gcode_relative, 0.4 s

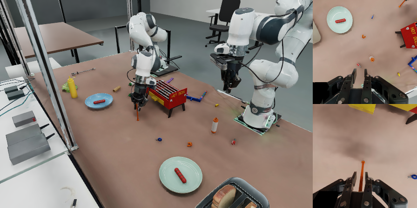R 566 25 91, 26 4 -96, -21 98 -2, 24. L 331 470 340, 0 0 -100, -41 -91 0, 21. Camera 1126 908 806, -53 -65 -55, -78 63 0

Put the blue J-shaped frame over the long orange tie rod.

T1 G91 G1 X-1.0 Y-0.3 Z3.8 A0.0 B0.0 C0.0 S23.8
T2 G91 G1 X0.0 Y0.0 Z0.0 A0.0 B0.0 C0.0 S20.7
